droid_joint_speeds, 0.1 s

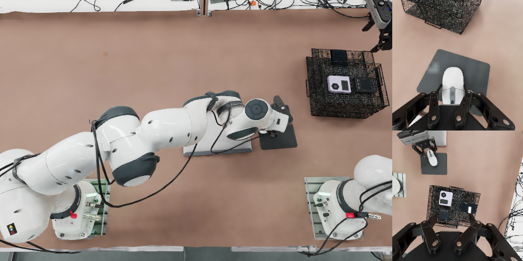R joints -33 -8 27 -120 4 114 -103, 516 -573 334, 0 0 -100, 100 8 0, 88. L joints -67 65 -2 -64 5 154 -6, 310 -285 28, 16 -39 -90, -93 -38 0, 58. Camera -48 35 1022, 32 1 -95, -1 -100 -1

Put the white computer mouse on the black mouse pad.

[0.00, 0.02, 0.00, 0.01, 0.00, -0.01, -0.01, 0.00, -0.01, -0.01, 0.00, -0.01, 0.00, 0.00, -0.01, 0.81]
